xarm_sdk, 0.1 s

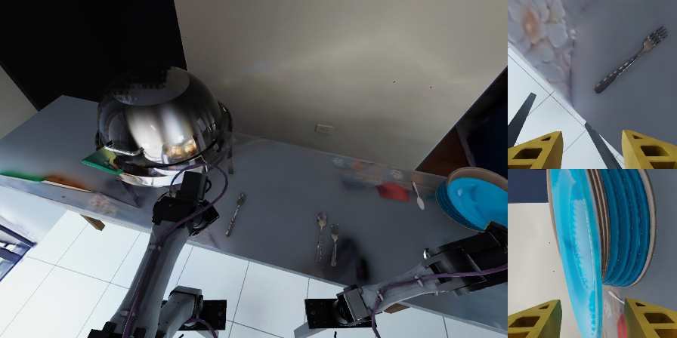R 214 -746 131, 78 -53 -33, -30 15 -94, 37. L 225 193 191, 40 -6 -91, 53 -80 29, 36. Camera -115 68 850, 63 -3 -77, -2 -100 3
right.set_servo_cartesian([214.2, -746.2, 131.3, -109.5, -2.3, -123.4])
right.set_gripper_position(338)
left.set_servo_cartesian([225.3, 193.4, 190.5, 162.6, -16.9, 38.9])
left.set_gripper_position(326)

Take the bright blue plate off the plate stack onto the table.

right.set_servo_cartesian([212.2, -748.7, 127.4, -112.0, -3.0, -124.3])
right.set_gripper_position(332)
left.set_servo_cartesian([225.2, 193.5, 190.3, 162.7, -16.9, 38.9])
left.set_gripper_position(328)
